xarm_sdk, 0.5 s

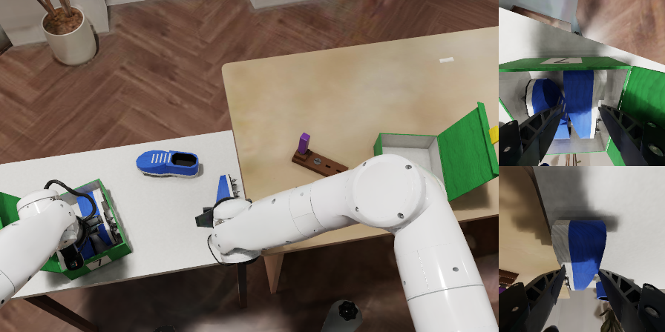R 488 57 43, 56 5 -82, -8 100 0, 50. L 460 404 50, 26 13 -96, -32 95 5, 58. Camera 41 62 1051, 48 -6 -88, -13 -99 0
right.set_servo_cartesian([487.8, 57.2, 42.7, -180.0, 34.4, -175.3])
right.set_gripper_position(536)
left.set_servo_cartesian([460.4, 404.5, 50.0, 177.3, 16.7, -162.1])
left.set_gripper_position(619)

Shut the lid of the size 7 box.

right.set_servo_cartesian([487.6, 56.6, 42.7, -179.9, 34.4, -175.3])
right.set_gripper_position(91)
left.set_servo_cartesian([454.2, 402.8, 85.3, 177.2, 16.6, -162.1])
